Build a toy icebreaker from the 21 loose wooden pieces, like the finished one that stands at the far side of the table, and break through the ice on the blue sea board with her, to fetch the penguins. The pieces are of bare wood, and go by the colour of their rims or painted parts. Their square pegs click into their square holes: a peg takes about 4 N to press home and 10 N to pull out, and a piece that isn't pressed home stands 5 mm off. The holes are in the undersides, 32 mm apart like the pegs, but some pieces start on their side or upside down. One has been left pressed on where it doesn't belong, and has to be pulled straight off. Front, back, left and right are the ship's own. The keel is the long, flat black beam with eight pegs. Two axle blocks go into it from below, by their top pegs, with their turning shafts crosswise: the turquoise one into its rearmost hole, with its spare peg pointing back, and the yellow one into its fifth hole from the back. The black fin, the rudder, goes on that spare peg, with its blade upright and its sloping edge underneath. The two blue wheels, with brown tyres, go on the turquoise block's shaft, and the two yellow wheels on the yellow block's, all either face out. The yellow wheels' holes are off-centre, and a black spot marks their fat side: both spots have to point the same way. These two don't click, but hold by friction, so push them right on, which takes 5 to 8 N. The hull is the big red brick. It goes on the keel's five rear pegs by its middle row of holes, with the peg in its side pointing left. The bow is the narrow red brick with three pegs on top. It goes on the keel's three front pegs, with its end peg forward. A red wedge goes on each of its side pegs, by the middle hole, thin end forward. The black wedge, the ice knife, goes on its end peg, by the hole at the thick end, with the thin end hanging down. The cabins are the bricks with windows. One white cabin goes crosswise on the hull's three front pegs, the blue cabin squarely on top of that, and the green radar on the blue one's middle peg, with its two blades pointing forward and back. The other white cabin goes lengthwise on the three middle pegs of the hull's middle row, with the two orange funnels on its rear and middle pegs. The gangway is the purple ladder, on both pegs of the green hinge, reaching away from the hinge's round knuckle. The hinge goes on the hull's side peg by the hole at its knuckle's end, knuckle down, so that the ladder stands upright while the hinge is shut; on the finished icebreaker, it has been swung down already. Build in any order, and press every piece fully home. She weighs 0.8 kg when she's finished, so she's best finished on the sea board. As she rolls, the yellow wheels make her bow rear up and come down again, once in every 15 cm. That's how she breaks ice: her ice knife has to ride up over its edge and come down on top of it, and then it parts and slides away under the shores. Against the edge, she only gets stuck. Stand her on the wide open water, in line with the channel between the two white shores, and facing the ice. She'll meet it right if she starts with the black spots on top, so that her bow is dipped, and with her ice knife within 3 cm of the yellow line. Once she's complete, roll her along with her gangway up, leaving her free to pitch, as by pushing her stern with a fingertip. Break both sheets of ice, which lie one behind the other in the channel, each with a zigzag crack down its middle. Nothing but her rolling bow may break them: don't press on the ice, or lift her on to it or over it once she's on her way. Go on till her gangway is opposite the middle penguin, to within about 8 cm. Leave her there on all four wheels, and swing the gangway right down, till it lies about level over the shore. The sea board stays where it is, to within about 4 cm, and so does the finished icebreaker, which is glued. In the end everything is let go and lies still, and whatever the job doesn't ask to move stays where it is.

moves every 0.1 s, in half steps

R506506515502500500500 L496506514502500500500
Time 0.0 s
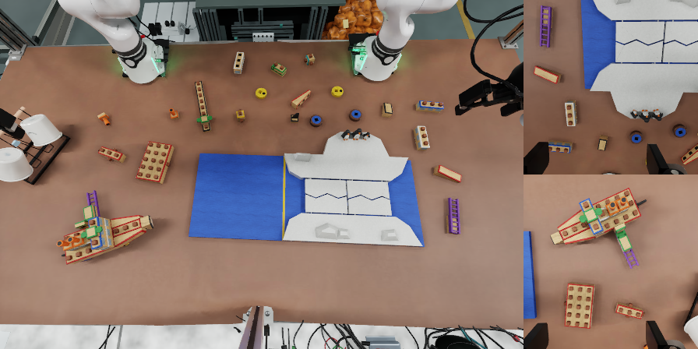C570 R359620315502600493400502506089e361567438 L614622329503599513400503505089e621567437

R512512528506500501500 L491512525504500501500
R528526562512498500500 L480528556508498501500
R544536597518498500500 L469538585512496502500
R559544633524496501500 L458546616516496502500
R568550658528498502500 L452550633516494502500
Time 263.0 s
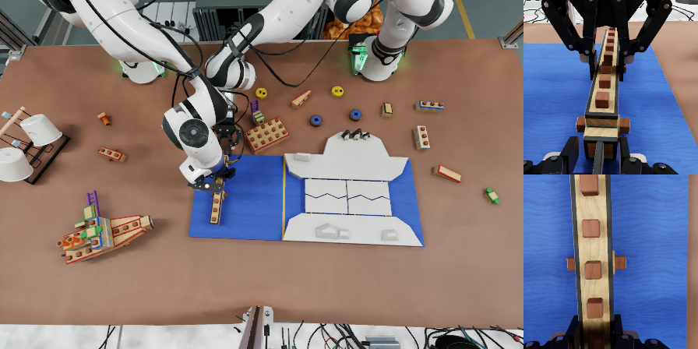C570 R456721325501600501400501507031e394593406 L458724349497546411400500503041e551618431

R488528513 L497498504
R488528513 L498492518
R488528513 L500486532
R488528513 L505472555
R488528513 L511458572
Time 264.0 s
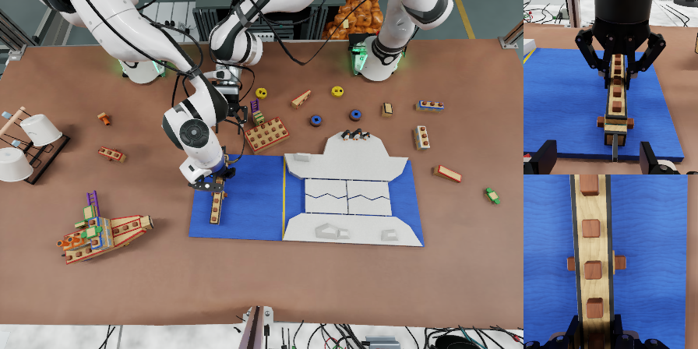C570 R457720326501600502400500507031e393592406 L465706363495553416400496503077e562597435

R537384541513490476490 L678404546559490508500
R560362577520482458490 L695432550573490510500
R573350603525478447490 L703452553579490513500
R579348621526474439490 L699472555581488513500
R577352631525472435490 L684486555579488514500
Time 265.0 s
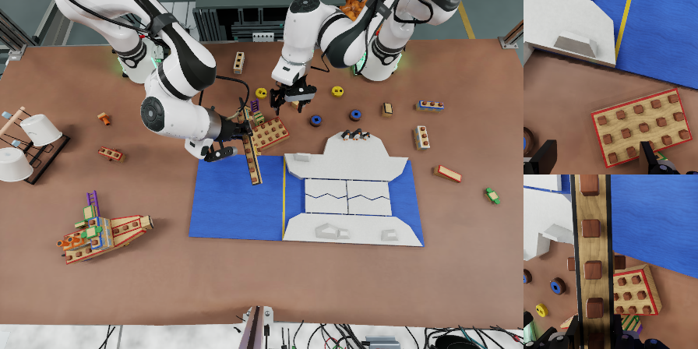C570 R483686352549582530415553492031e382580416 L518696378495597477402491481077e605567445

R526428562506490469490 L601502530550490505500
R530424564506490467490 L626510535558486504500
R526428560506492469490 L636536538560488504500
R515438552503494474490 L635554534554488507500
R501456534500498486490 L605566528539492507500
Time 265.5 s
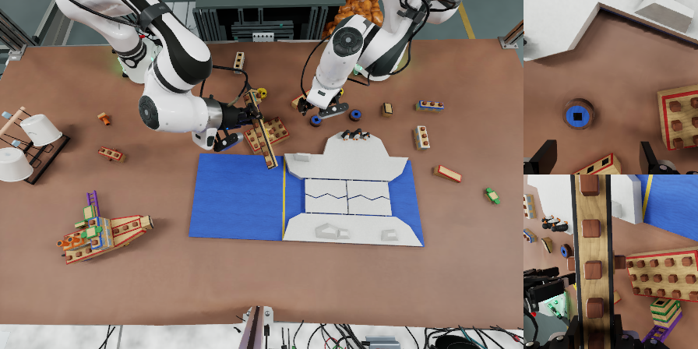C570 R492676362562568538429570491031e380578418 L545703385495599513404499471077e611566447

R491470523499500492490 L577572524529494506500
R488476515 L542558518520496505500
R486478512 L519548509513498506500
R487478510 L499530496507500505500
R487478510 L490518487503500506500
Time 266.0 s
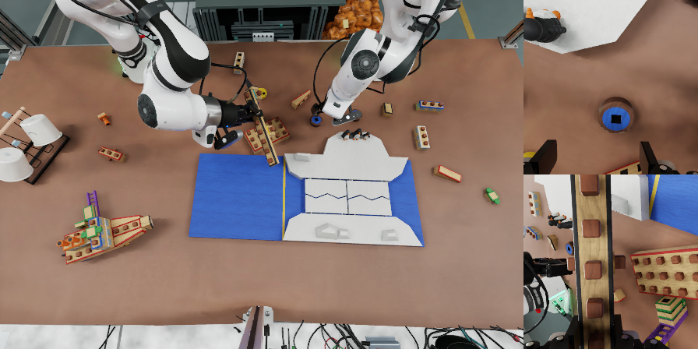C570 R492675364564567538431572491031e379577419 L556712390495597524405503469077e611566444

R487480510 L484510482503500506500
R489486509 L483508480501498508500
R493494505 L483506480501498508500
L483506480501498506500
L486506482
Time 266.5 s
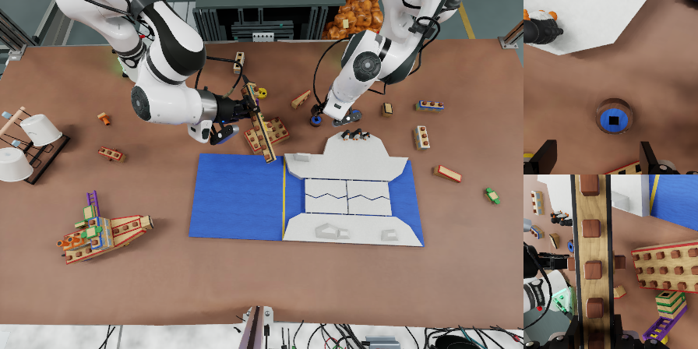C570 R490672365564567537431572490031e378575423 L556713389493597524405501468077e611566443

R504504497 L486506486
R505502495 L487504490
R505502495 L489502494
R505502495 L492500499
R505502495 L496498501
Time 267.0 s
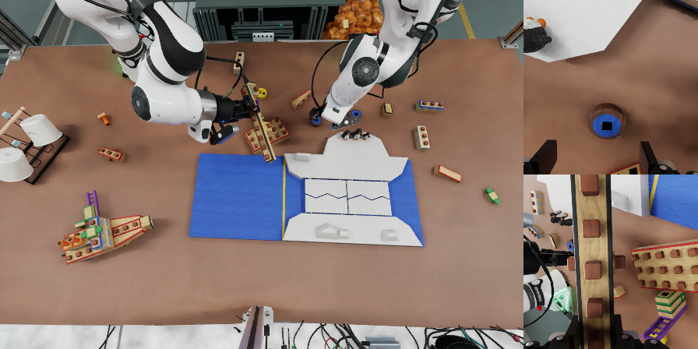C570 R490672365564567537431572490031e378575423 L554714387492597525405501468077e609567441

R507502495 L499496504
R507502495 L501496504
R507502495 L504496503
R507500495 L504496503
R504500497 L504496503
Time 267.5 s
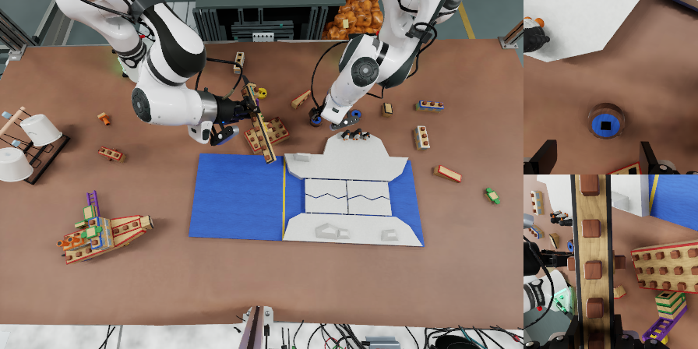C570 R490673365564567538431572491031e378575422 L554714387492597525405501468077e609567441

R504498499 L503496504
L501496504
L501496504
L501496504
L501496504
L501496504
L501496504
L499512508
L496530512
L494552517
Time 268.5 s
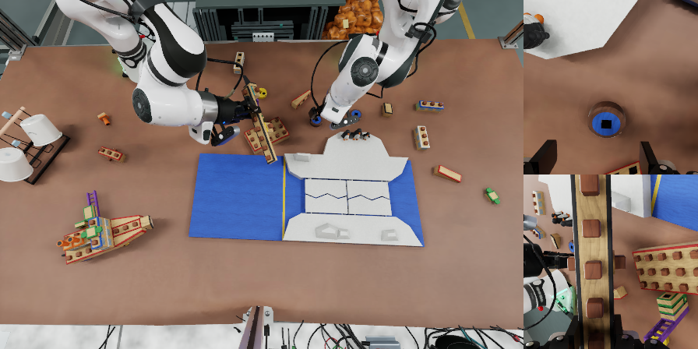C570 R491672365564566538431572491031e378575422 L554714388492597525405501468077e609567440

L490568517
L490574515
L489576511
L489568507
L490560503
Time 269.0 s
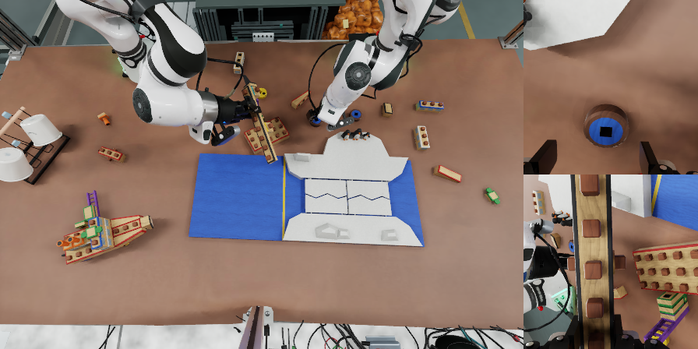C570 R491672365564566538431572491031e378575422 L553723392492597525406501467077e605569437

L492552501
L492540499
L492538499
L490536499
L490538501
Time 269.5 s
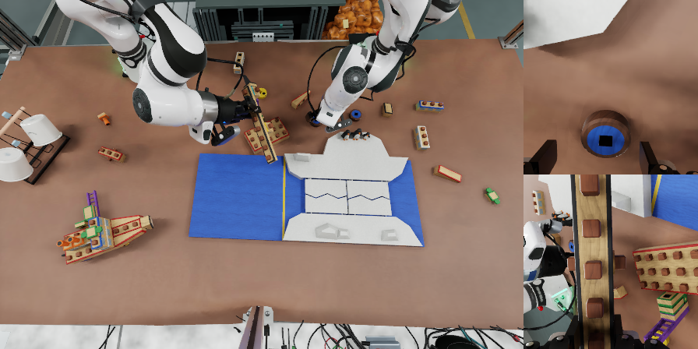C570 R491672365564566538431572491031e378575422 L553727392493597525406501467077e602571434

L490540501
L492536501
L492532499
L492526497
L492522497
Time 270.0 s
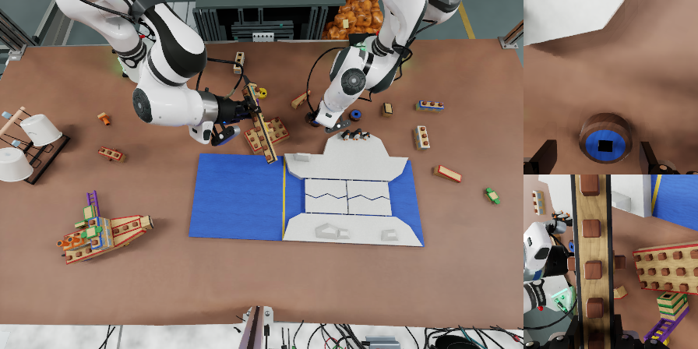C570 R491672365564566538431572491031e378575422 L552729393493597525406502467077e600572432

L490520497
L490520497
L492520497
L495516495
L497508494
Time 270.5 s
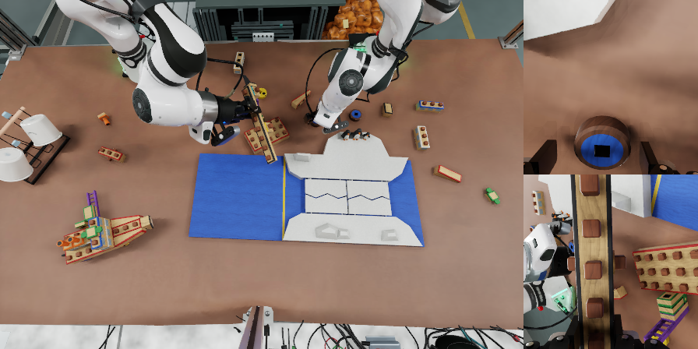C570 R491673365564566538431572491031e378575422 L552732393493597524405501468077e599573431

L497502494
L499498494
L501496496
L502496500
L502496502
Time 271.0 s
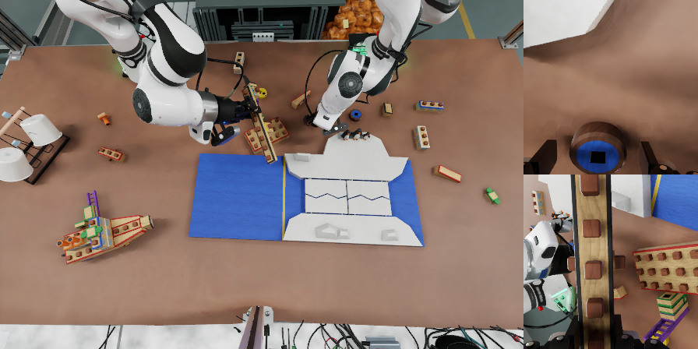C570 R491673365564566538431572491031e378575422 L551732392492597524405501468077e598573430

L501496504
L501496504
L501496504
L502496502
L504496503
L504496503
L504496503500500500460
L504496503500500500460
L502496502500500500460
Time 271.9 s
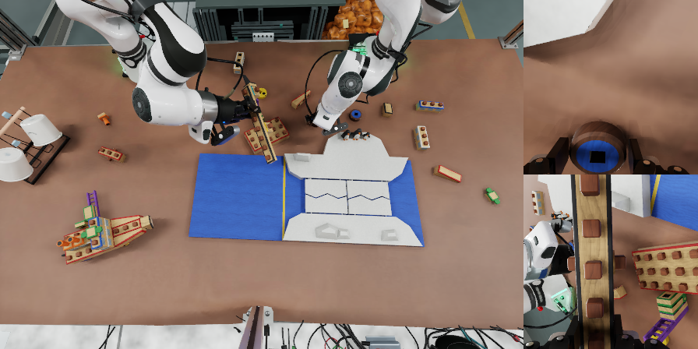C570 R491672365564567538431572491031e378575422 L551732392492597524405501468058e598573430

L502496502500500500460
L503496504500500500460
L502496502500500500460
L502496502500500500460
L502496502
L502496502
L502496502
hold
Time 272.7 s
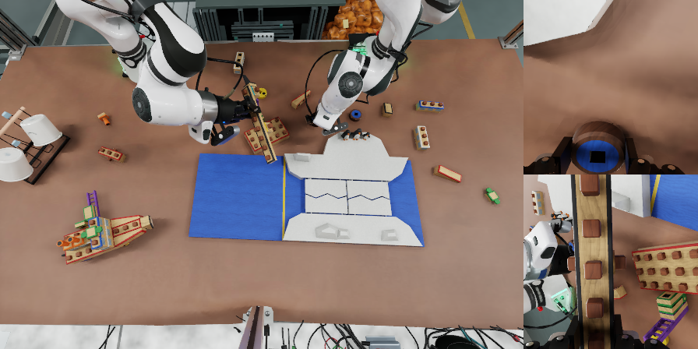C570 R491673365564567538431572491031e378575422 L551732392492597525405501468051e598573430

hold
hold
hold
hold
L500486500
L498470500
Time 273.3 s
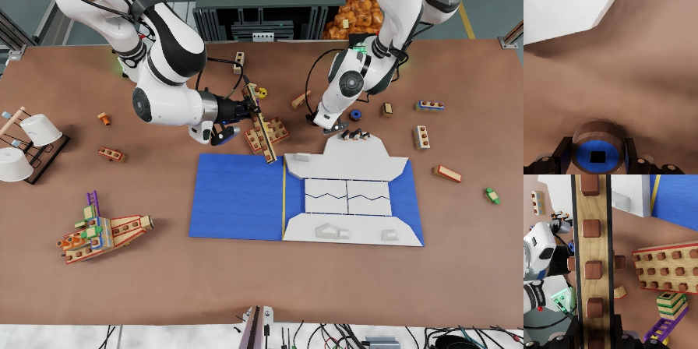C570 R491673365564567538431572491031e378575422 L551732393492597525405501468051e599573431

L484436496497512508490
L471408492492522513490
L457400490487536519490
L449404491485544522490
L454426494485542520490
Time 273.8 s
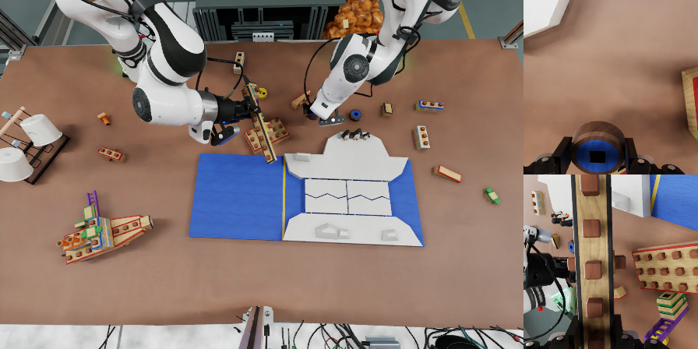C570 R491673365564567538431572491031e378575422 L545718392487597522402491481051e606568439

L462446497485538518490
L454448498483542520490
L442440498481548524490
L422420496474558529490
L406402492469566534490
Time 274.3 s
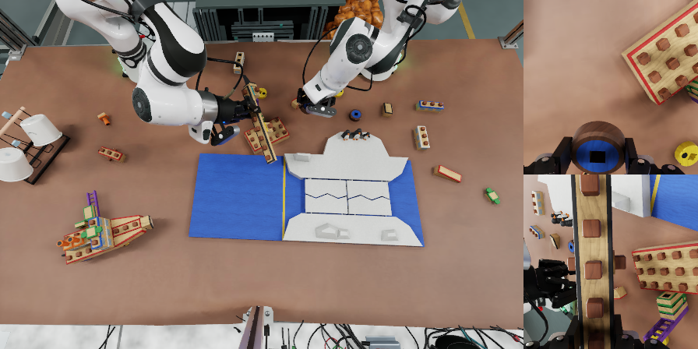C570 R491673365564567538431572491031e378575422 L537706391479596517403477512051e611566447

L395390486463572535490
L390384481461574537490
L388386479457574535490
L386388477453572534490
L388392477454568530490
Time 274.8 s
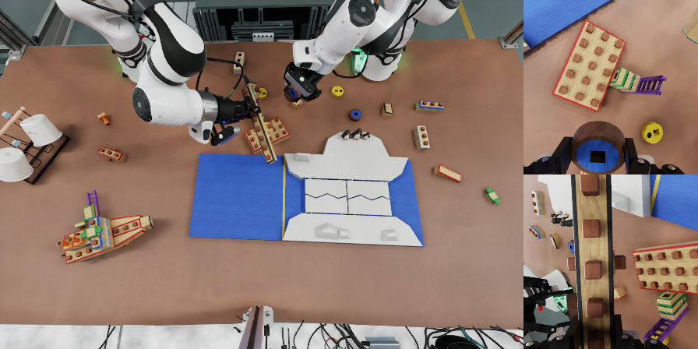C570 R491673365564567538431572491031e378575422 L518683390463592507431467565051e618564456

L392396478454566528490
L404410479458556525490
L414422477463548521490
L434444479472534516490
L448460479478524511490
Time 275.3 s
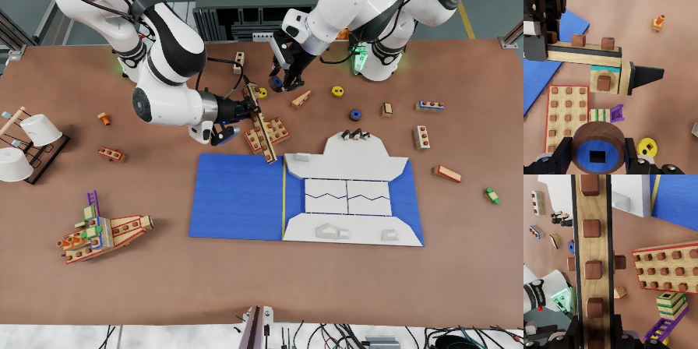C570 R491673365564567538431572491031e378575422 L506669389453588500460478589051e620564458

L464476481487514508490
L472486482491508505490
L478492483495504505490
L480494483
L480494483
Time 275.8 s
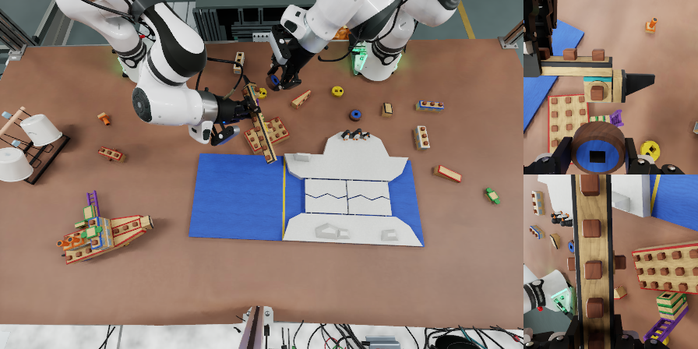C570 R491673365564567538431572491031e378575422 L504666388451587499466481592051e620564458

L480496483
L481498487
L483502490
L487506492
L491508493
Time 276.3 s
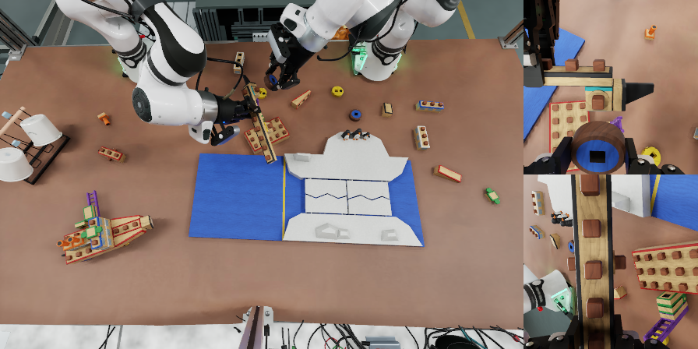C570 R491673365564567538431572491031e378575422 L502665387449586498467482592051e620564457

L493510493
L495508495
L498504498
hold
L502496502
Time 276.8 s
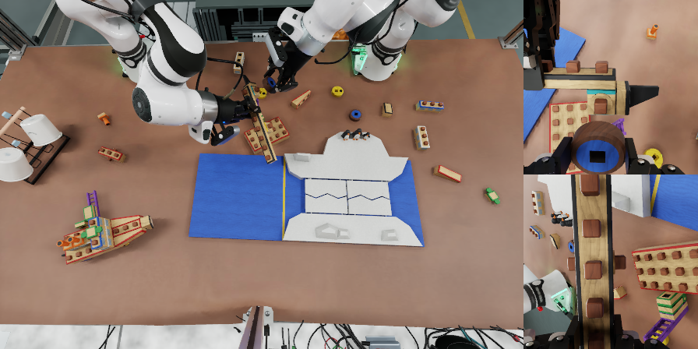C570 R491673365564567538431572491032e378575422 L501666386449586499466482592051e618564456

L502496502
L504496503
L504496503
L504498503
L504498503
L504498503
L504498503
L496492499500498498490
L487486494
L473484490504496499490
L463484487504496497490
L463498489507496495490
L465514491505496493490
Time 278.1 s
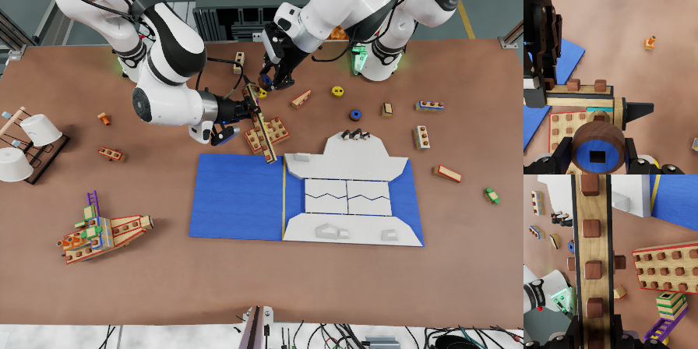C570 R491673365564567538431572491032e378575422 L497662385447585498466481592051e617564455

L475522493505498493490
L482522496503498492490
L488516496503498492490
L492512497501498492490
L494510499501498494490
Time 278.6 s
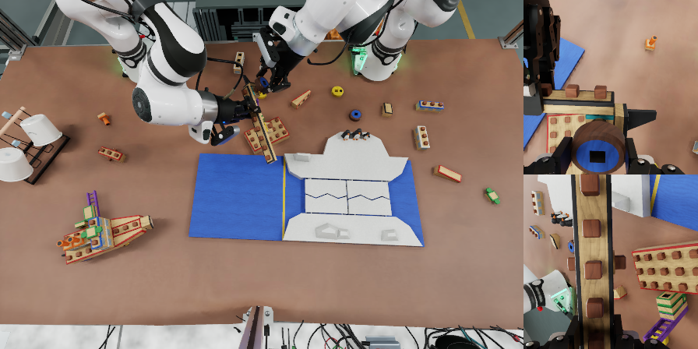C570 R491673365564567538431572491032e378575422 L495664384448586499465480592051e614565453

L496510499501498494490
L494510499
L496508499
L498504500
hold
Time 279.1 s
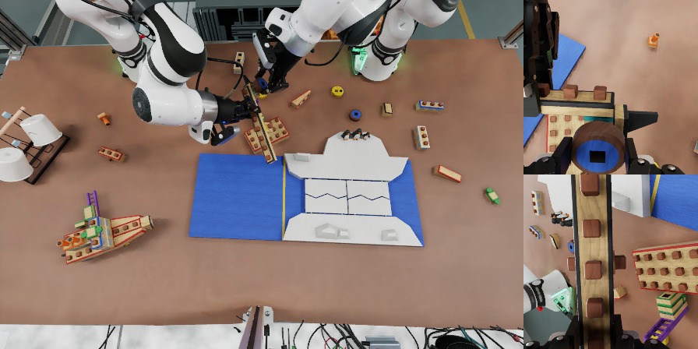C570 R491673365564567538431572491032e378575422 L494665384450587499464481591051e613565452

hold
L504498499
L504498499
L504498499
hold
hold
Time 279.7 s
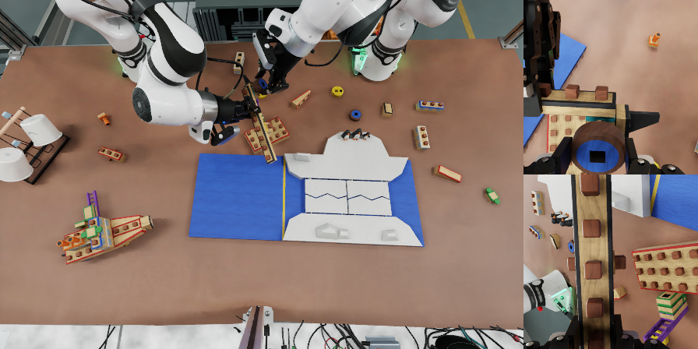C570 R491673365564567538431572491032e378575422 L494665384450587499464480591051e613565452

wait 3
L500500500
L498502500
L496504499
L494506499
L492510497
L490512497
L488514496
L486516496
L487514494
L487512492
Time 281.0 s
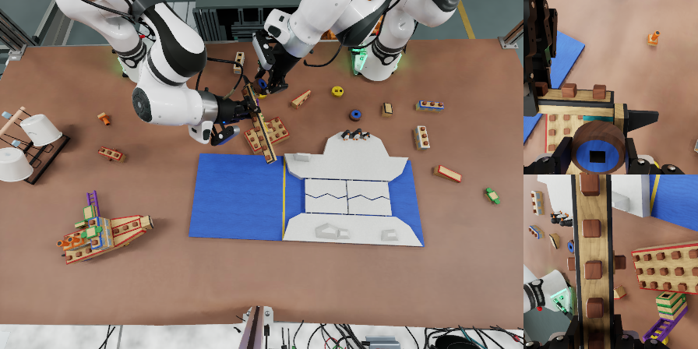C570 R491673365564567538431572490032e378575422 L494666384451587500464480591051e612565452

L487510492
L487510492
L487510492
L487508492
L489508492
R504496501 L491506495
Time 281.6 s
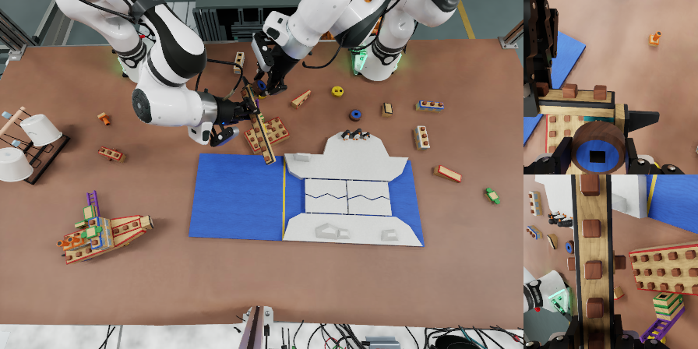C570 R490674364564567538430571490032e378575422 L493667383451587499464481591051e611565451

R506494503 L492504499
R508492503 L494502501
R508490503 L496502503
R508490503 L496502503
R508490503 L496502503
R508490503 L496502503
R508490503 L496502503
R508490503 L496502503
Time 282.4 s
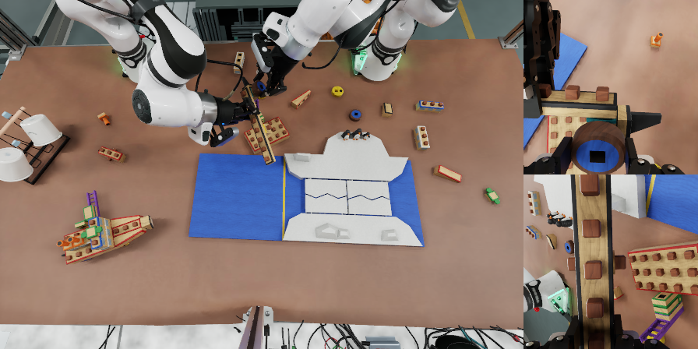C570 R490674364563567538430571490031e378575422 L493667383451587499464481591051e611565451

R508490503 L496502503
R508490503 L496502503
R506490503 L496502503
R506490501 L496502503
R506490501 L496502503
R506492501 L496502503
R506492503 L501496504
R506492503 L507490505
R506492503 L515484506
R506492503 L523476507
R506492503 L527472508
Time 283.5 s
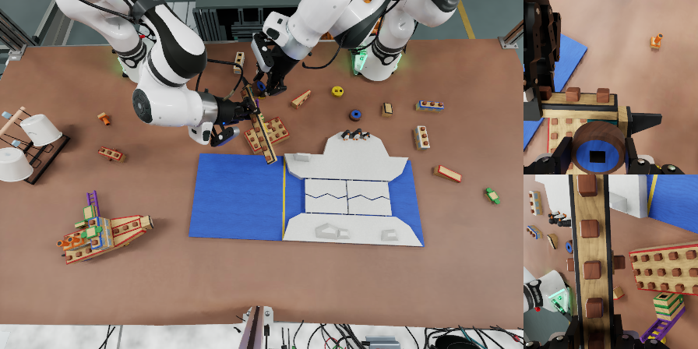C570 R490674364564567538431571490032e378575422 L492667383450587498464481591051e611565451

R504494503 L533470508
L531474510
L531478510
R496504501 L529484512
R492504499 L531488512
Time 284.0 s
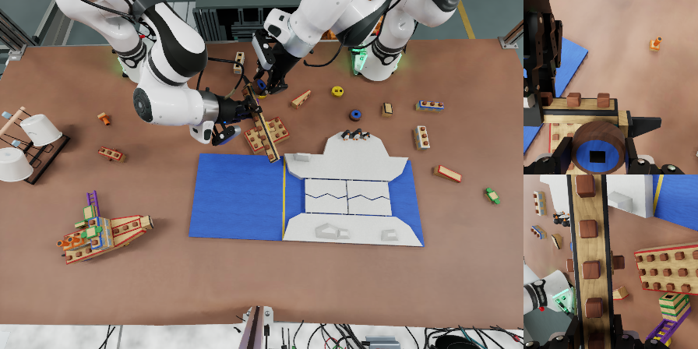C570 R492672365565566538432572491032e378575422 L493664382450586498464481591051e613565452

R492504499 L531488512
R492504499 L531488512
R492506499 L529490512
R490508499 L527492512
R486510496 L521494509
R486510496 L516496504
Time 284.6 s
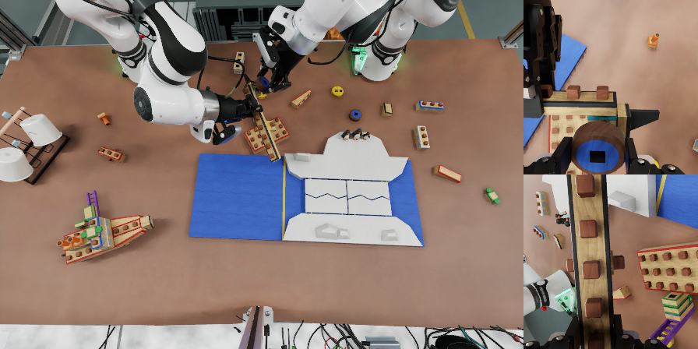C570 R493671365565566538432573491032e379575422 L496663384450587499464480591051e615565453

R486510496 L508498501
R486510496
R488510498 L498502498
R490510501 L497502496
R492508503 L497502496
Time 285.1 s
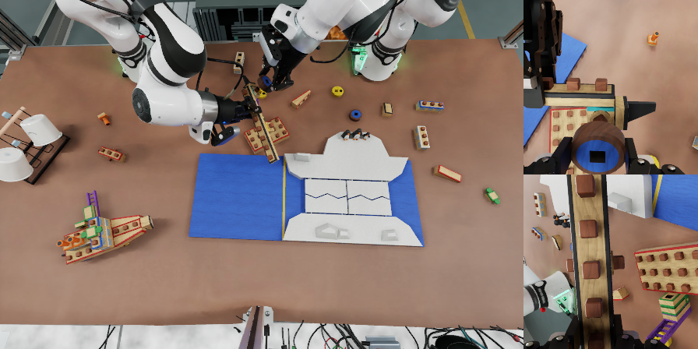C570 R491672365565566537431572492032e378575422 L497663384450587499464480591051e616564454

R496504501 L497502496
R498502502 L496502497
L494502497
L494502497
L494502497
L494502497
L506506503
L515512508
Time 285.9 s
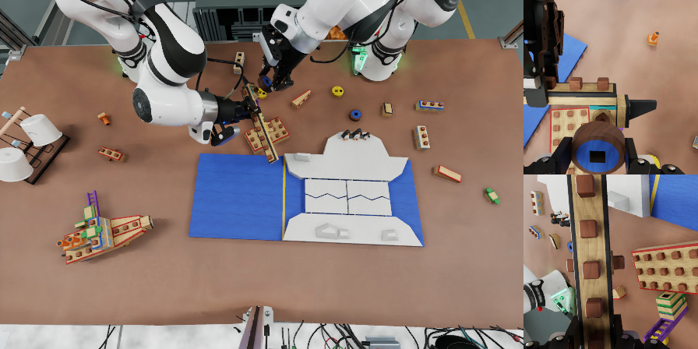C570 R491673365564567538431572491032e378575422 L497663384450587499464481591051e616564454

L522516513
L530516518
L524510515
L519500513
L513492510
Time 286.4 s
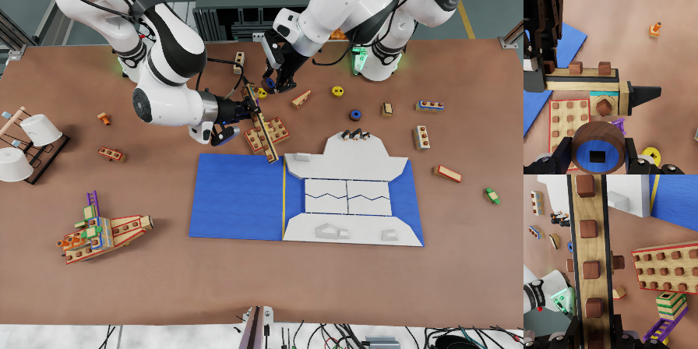C570 R491673365564567538431572491032e378575422 L500666385452588500464480591051e617564455

L509490507
L509490507
L509492507
L507492507
L503494506
